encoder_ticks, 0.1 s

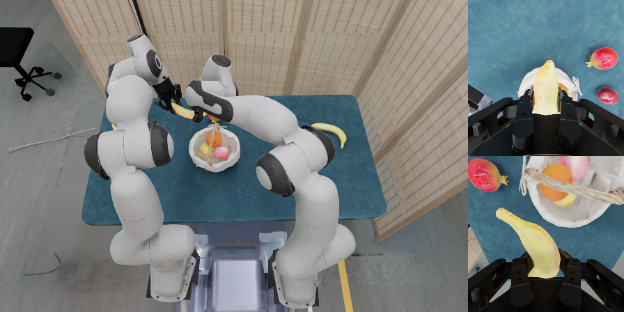R joints 25 24 9 -95 20 129 63, 562 190 262, -3 37 -93, -100 -8 0, 31. L joints 8 21 1 -95 -17 100 -87, 592 276 267, -21 -32 -93, 84 -55 0, 29. Camera -168 0 1268, 47 1 -88, 4 -100 1
2337,2326,2155,964,2273,3512,2761,31,2142,2282,2059,963,1859,3185,1053,29

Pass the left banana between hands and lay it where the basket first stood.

2337,2326,2155,964,2273,3512,2761,0,2142,2282,2059,963,1859,3185,1053,69
